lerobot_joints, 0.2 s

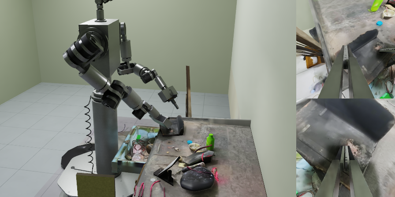R joints 129 -114 -48 9 19 -3 -93, 420 21 32, 48 46 -75, 68 -73 -1, 3. L joints -94 -88 146 -88 18 52 -35, 468 172 127, 59 -32 -74, -49 -87 0, 0. Camera 477 -1838 922, -10 93 -34, 99 10 0
{"right_j1.pos": 129.0, "right_j2.pos": -113.7, "right_j3.pos": -47.9, "right_j4.pos": 9.0, "right_j5.pos": 18.7, "right_j6.pos": -2.7, "right_j7.pos": -92.9, "right_grip.pos": 3, "left_j1.pos": -94.3, "left_j2.pos": -87.8, "left_j3.pos": 146.1, "left_j4.pos": -88.3, "left_j5.pos": 18.0, "left_j6.pos": 52.3, "left_j7.pos": -34.8, "left_grip.pos": 0}

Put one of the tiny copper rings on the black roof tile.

{"right_j1.pos": 129.6, "right_j2.pos": -113.5, "right_j3.pos": -52.6, "right_j4.pos": 8.1, "right_j5.pos": 20.3, "right_j6.pos": -1.9, "right_j7.pos": -90.2, "right_grip.pos": 0, "left_j1.pos": -94.5, "left_j2.pos": -88.2, "left_j3.pos": 146.3, "left_j4.pos": -88.2, "left_j5.pos": 18.0, "left_j6.pos": 52.8, "left_j7.pos": -34.9, "left_grip.pos": 0}
